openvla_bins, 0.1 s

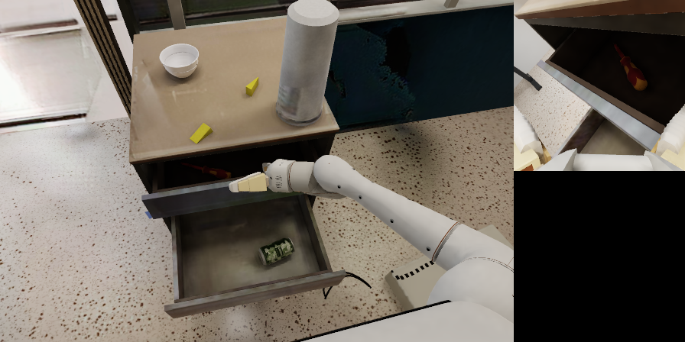R -38 10 901, -86 -4 51, 49 -30 81, 171. Camera 669, 0 -57 -82

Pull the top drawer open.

131 139 120 125 128 128 255
